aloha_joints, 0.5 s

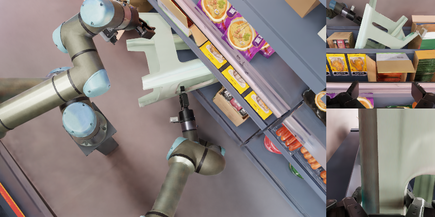R joints 117 35 39 -259 -57 95, 467 249 -327, 49 87 7, 0 -8 100, 71. L joints 73 -127 113 -104 -82 -14, 370 375 425, 48 2 -88, -1 100 2, 88. Camera 66 -86 1655, 13 16 -98, 77 -64 0
[1.280, -2.223, 1.969, -1.807, -1.424, -0.245, 1.00, 2.042, 0.612, 0.679, -4.514, -0.993, 1.662, 0.81]

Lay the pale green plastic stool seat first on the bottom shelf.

[1.280, -2.223, 1.969, -1.807, -1.424, -0.245, 1.00, 2.036, 0.630, 0.640, -4.480, -0.996, 1.667, 0.39]
